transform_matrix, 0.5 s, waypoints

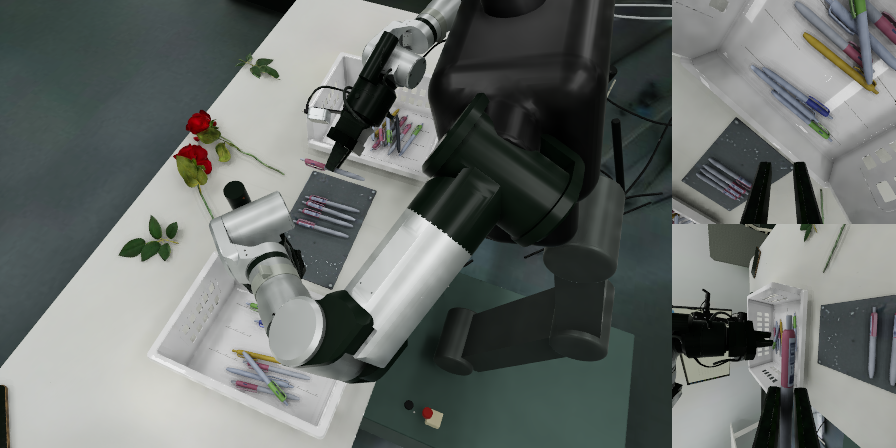R 269 -2 234, 24 78 -58, -2 -59 -81, 9. L 293 240 137, -6 -10 -99, 74 67 -12, 18. Camera 38 609 1007, 19 -52 -84, -94 -35 0
right matrix: 0.970 -0.024 0.241 0.269 -0.209 -0.587 0.782 -0.002 0.122 -0.809 -0.575 0.234; gripper: 0.009
left matrix: -0.673 0.736 -0.065 0.293 0.739 0.666 -0.104 0.240 -0.033 -0.118 -0.992 0.137; gripper: 0.018

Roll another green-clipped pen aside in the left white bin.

right matrix: 0.970 -0.024 0.241 0.270 -0.209 -0.587 0.782 -0.001 0.123 -0.809 -0.574 0.235; gripper: 0.000
left matrix: -0.552 0.831 -0.075 0.294 0.823 0.557 0.114 0.310 0.137 0.001 -0.991 0.142
